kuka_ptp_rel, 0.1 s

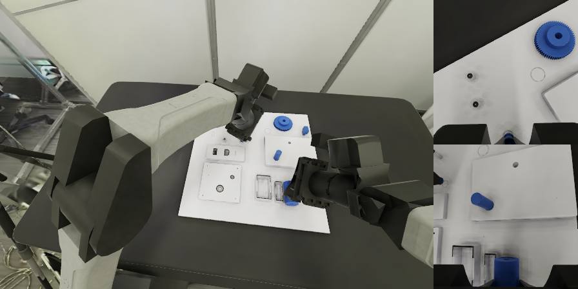R joints 12 81 40 -18 -8 21, 278 -153 35, 47 24 -85, -5 -95 -29, 29. L joints -31 131 107 -37 0 0, 447 -22 35, 42 -25 -87, -51 -86 0, 10. Camera 123 10 512, 53 8 -84, 8 -100 -4

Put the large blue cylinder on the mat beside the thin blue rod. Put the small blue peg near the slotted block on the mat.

R: PTP_REL {A1 0.11, A2 -0.28, A3 1.87, A4 -1.91, A5 -0.16, A6 0.18}
R: GRIP(18.6)
L: PTP_REL {A1 -0.04, A2 0.18, A3 2.29, A4 -1.91, A5 -0.02, A6 -0.03}
L: GRIP(0.0)
